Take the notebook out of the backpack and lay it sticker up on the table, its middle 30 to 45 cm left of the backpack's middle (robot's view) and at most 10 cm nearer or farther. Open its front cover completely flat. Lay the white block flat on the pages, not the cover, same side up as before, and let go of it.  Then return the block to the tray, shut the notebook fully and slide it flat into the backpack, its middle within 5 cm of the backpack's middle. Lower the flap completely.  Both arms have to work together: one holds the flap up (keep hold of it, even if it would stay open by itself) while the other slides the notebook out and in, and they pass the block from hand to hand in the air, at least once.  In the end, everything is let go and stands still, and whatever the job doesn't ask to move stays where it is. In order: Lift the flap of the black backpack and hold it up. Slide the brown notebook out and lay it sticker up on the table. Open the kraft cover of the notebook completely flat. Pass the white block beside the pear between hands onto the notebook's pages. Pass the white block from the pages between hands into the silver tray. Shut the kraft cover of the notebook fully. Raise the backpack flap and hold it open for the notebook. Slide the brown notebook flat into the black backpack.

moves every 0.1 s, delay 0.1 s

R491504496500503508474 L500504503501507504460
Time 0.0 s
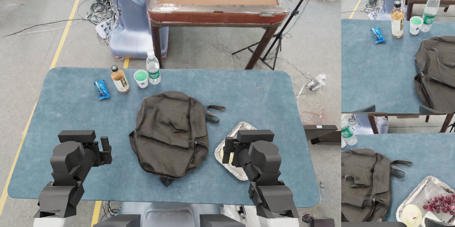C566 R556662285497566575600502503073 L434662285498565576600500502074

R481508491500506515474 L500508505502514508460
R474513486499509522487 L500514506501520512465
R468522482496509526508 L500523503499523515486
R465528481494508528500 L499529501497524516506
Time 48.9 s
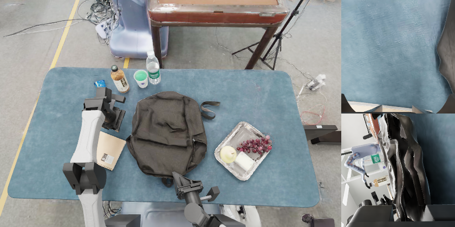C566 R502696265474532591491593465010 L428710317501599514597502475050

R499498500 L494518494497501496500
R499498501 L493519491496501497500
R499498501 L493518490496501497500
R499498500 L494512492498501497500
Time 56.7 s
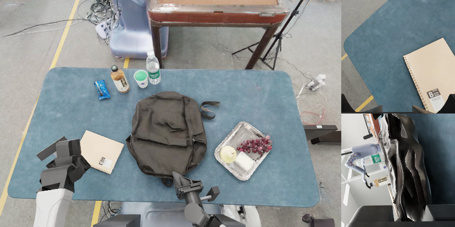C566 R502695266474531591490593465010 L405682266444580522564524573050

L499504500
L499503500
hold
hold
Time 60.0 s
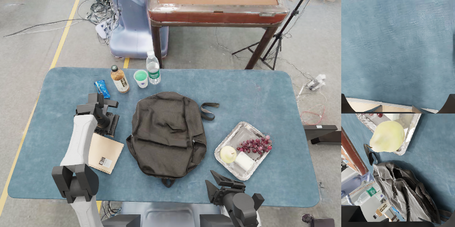C566 R539682262484567573467566433048 L423713310503599511598499480050

R525508501483502506500 L502510501501504499500
R523506502486502505500 L501509499500503500500
R523506503486501505500 L501505496
R527510503484502505500
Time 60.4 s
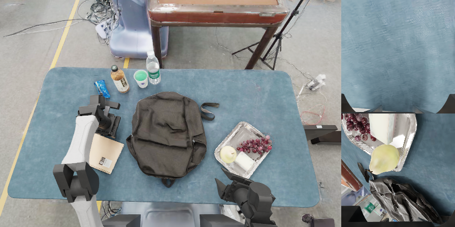C566 R548684263486577562459552425048 L423716310504599510598498479050

R525510504486502504500 L501498501
R526512505487502504500 L501498501
R529514505485504505500 L501498501
R528515505486504504500 L501498501
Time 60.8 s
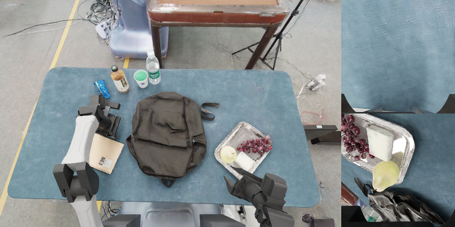C566 R557685266487584552452540422048 L423716310504599510598498478050

R528518506486504504500 L501498501
R531520506485505505500 L501498501
R530521506485505505500 L501498501
R531523505484506505500 L500498501
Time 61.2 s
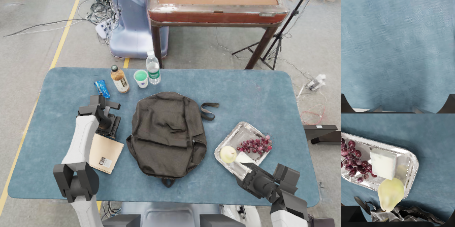C566 R568689269487591540445527421048 L423716310504599510597498477050

R530522505484506504500 L500498501
R531523505484506503500
R522519501488504502500 L500498501
R519518499489504501500 L500498501
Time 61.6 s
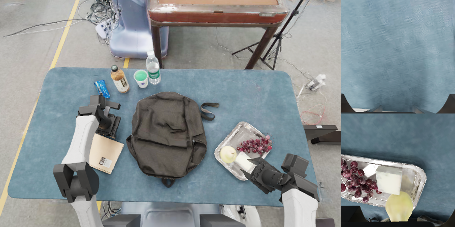C566 R577693273485595529439514422048 L423716310504599510597498477050

R517517498489503501500
R518518499489504501500 L500498501
R517519497490504502500
R514517495490503502500 L500498501
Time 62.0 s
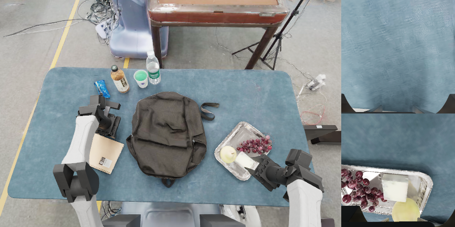C566 R582695275485596523436508423048 L423716310504599510597498477050

R512516495491503502500
R511515496491502501500 L500498501
R510515496491503501500 L499498501
R510516496491503502500
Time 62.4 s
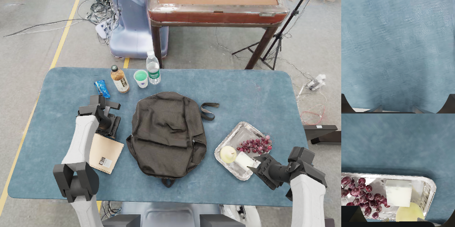C566 R585697276485597519435504425048 L423716310504599510597498477050

R509515495492503502500
R507514494493502502500
R504513493494502501500
R503512493494501501500
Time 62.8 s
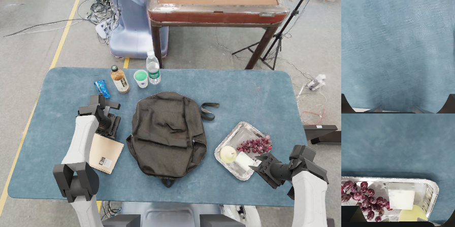C566 R587697276485597517434502425048 L423716311504599511597498477050

R502512493494502501500
R502512493495501501500
R502511494496501501500
R501508495497501501500
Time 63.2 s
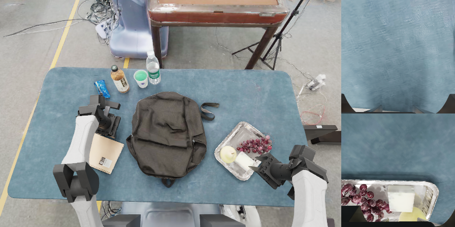C566 R588699275485598514433501426048 L423716311504599511597498477050

R499506496
R498504497
R497503497
R497503497
R497503497
R498503497
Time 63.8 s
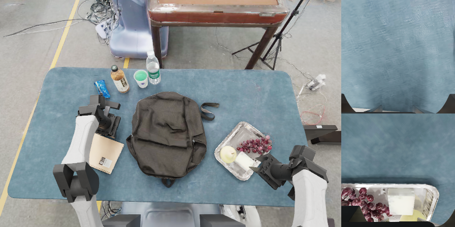C566 R588700275485598513433500426048 L423716311504599511597498477050

R498502498
hold
hold
hold
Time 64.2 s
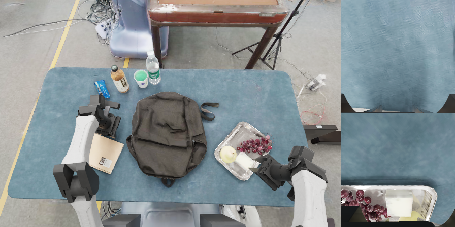C566 R588700274484598512433499426048 L423716311504599511597498477050

hold
L499499496
L497499491
L496497487501501502500
L495495485501502503500
L494492486502503507500
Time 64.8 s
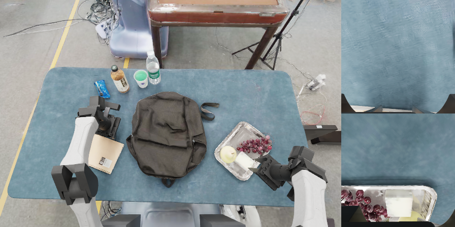C566 R588701274484598512433499426048 L423715309504599512597499476050

L494491485502504509500
L492492484502505512500
L493492484502505514500
L494493484501506514500
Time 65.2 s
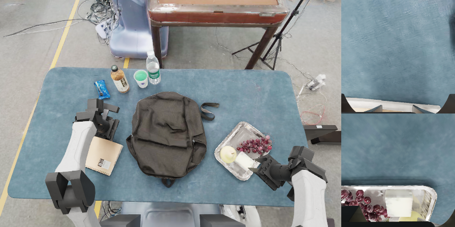C566 R588701274484598512433498426048 L421712306498599517596506474050

L494493483500506514500
L494493485501506514500
L494493485501506515500
L494492485501506515500
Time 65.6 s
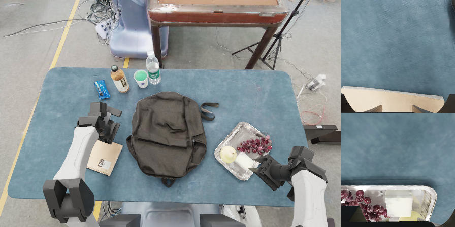C566 R588701274484598512433498426048 L420708303487597519593518469050

L494492485501506515500
L492488484501504517500
L491485482501502519500
L490480481502499521500
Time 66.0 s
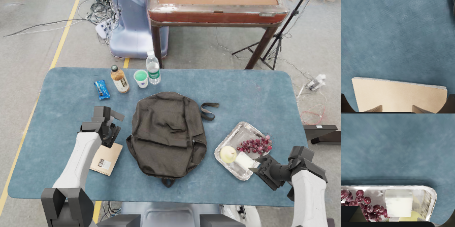C566 R588701274484598512433498426048 L419705299475594523588532466050

L488477480503497523500
L487476479503495522500
L486476478504493521500
L485479474504489516500
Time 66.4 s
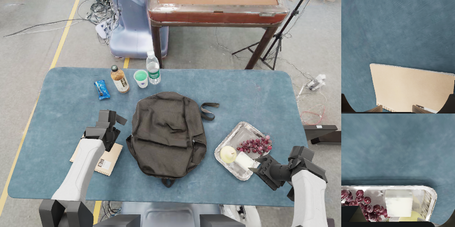C566 R588701274484598512433498426048 L416697295457587526581549468050

L486481470505486512500
L486483469506484508500
L488484470507483506500
L488488470509481502500
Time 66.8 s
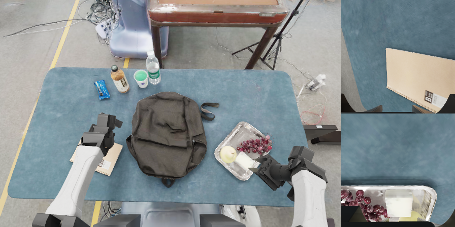C566 R588701274484598512433498426048 L413689288445580524578559480050

L488492470511479500500
L488496470513477498500
L487499470513476496500
L488500470514476495500
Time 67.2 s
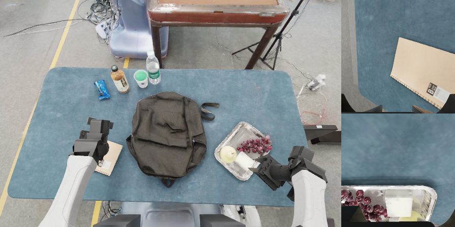C566 R588701274484598512433498426048 L410683280442577524581559506050

L489501471514477495500
L491503472513477494500
L491505473513477493500
L492509474512477492500
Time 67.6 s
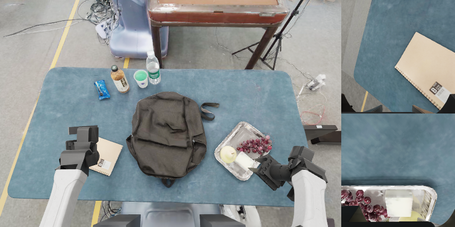C566 R588701274484598512433498426048 L407680273440576524579553530050

L493511474512477491500
L498512482508484492500
L499513484507486492500
L499514484506487492500
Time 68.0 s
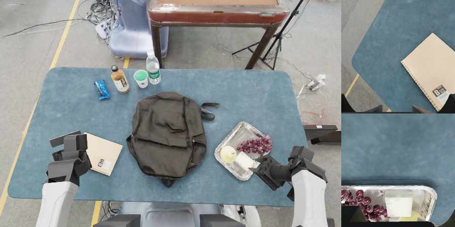C566 R588701274484598512433498426048 L404680268440577523574542552050

L498513483506486492500
L500512488504490494500
L501512489504491495500
L500513488503491495500
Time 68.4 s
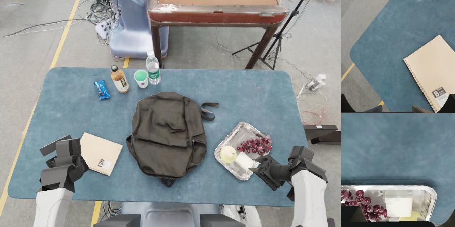C566 R588701274484598512433498426048 L403680264442578522569534564050

L499512487504490494500
L498511488505490494500
L499512489504491495500
L501512492502494496500
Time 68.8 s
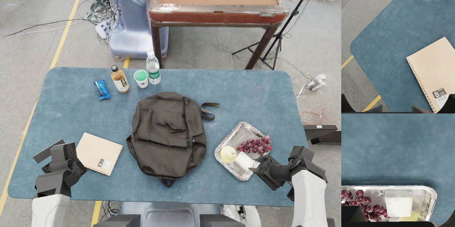C566 R588701274484598512433498426048 L402680261442579522565528571050

L502512495500496497500
L502512496499498497500
L502512496499498498500
L501512496498498498500
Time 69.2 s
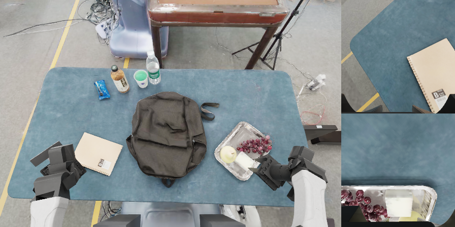C566 R588701274484598512433498426048 L402680261443579522563526573050

L501509496
L500505498
L500504499
L500503500
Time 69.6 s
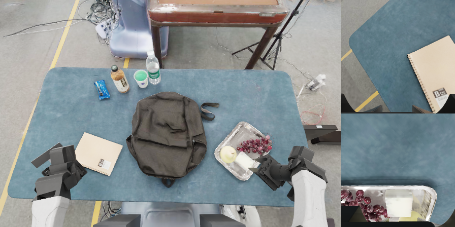C566 R588701274484598512433498426048 L402682260444580520562525574050

hold
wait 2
L505507513497507497500
L510513526494513495500
L510511524493513495500
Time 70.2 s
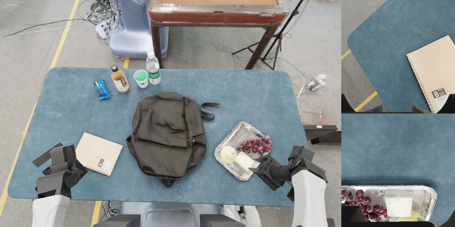C566 R588701274484598512433498426048 L403686262446582519565526572050

L513507531494516495500
L516502540496520495500
L514500536497517496500
L516503535496519495500
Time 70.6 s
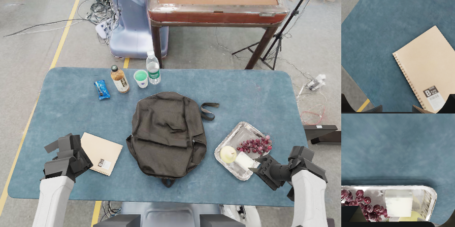C566 R588701274484598512433498426048 L406691270454587518575527560050

L517504538495520494500
L515502534496518495500
L516505535495519495500
L518505538494521494500
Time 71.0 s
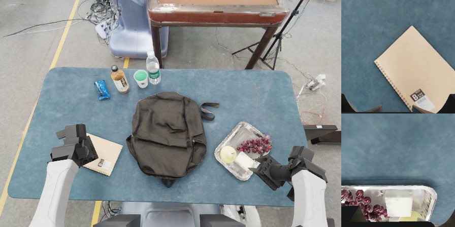C566 R588701274484598512433498426048 L408694278462591519584525549050

L516502533496518495500
L518505532495519494500
L518506535494521494500
L516504533496518495500
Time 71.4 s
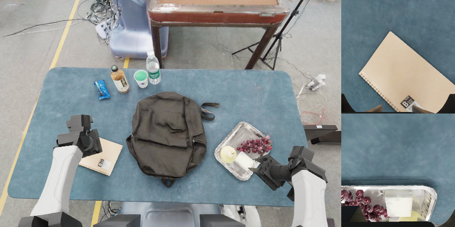C566 R588701274484598512433498426048 L411698287471594517591522534050

L518507533495520494500
L519508535494521494500
L516505533497518495500
L519508532495520494500
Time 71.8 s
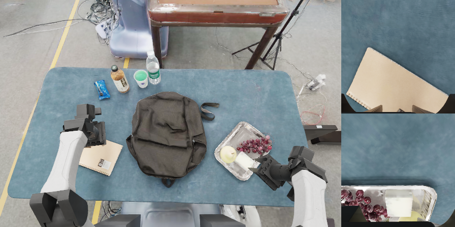C566 R588701274484598512433498426048 L414702297479597515597518518050

L520509534493522493500
L517506533497518495500
L517512528496519493500
L516512522494519492500
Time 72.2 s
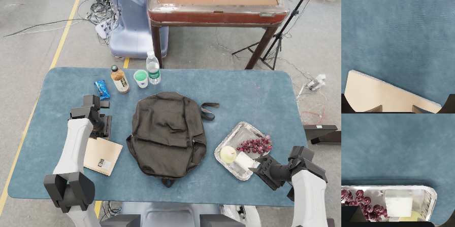C566 R588701274484598512433498426048 L418706305489599509599511500050

L513511522497517493500
L511515514497515494500
L509514507497513494500
L507512505497512494500
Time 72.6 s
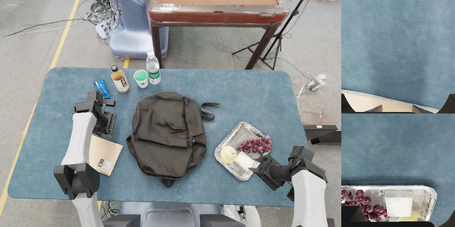C566 R588701274484598512433498426048 L420711309497600504599503488050

L506511504498509496500
L504510503500507498500
L503508503501505499500
L502508500500504499500
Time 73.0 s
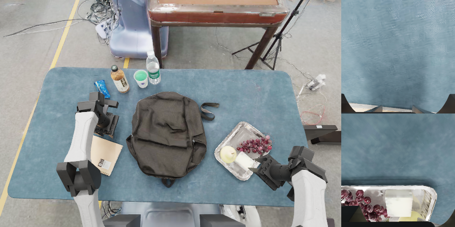C566 R588701274484598512433498426048 L421714310501600503598500482050

L502506498500503500500
L502505500
L501503499
L501502499
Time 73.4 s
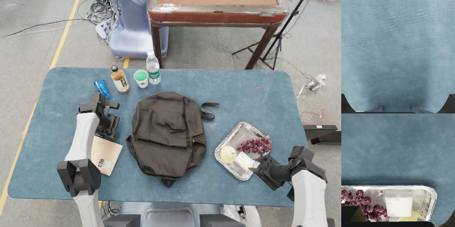C566 R588701274484598512433498426048 L421717310501600503598500482050

L502502499
L502502499499503500500
L502502499
L502502499
L502502499
L501502499
L500502499
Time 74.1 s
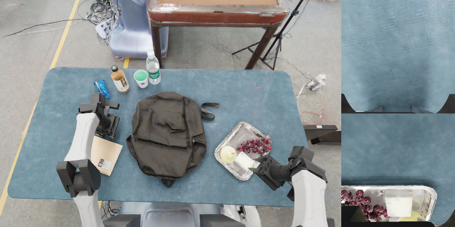C566 R588701274484598512433498426048 L421717310501600504598500481050

L500502499
L500502499
L500502499
L500502499
L500502499
L499501497
L499499496
L498499493
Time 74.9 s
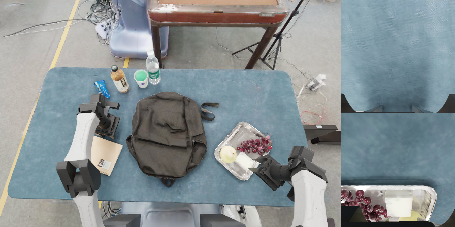C566 R588701274484598512433498426048 L421717309501600504598499480050

L498499492
L498498490
L498498488
L497496488
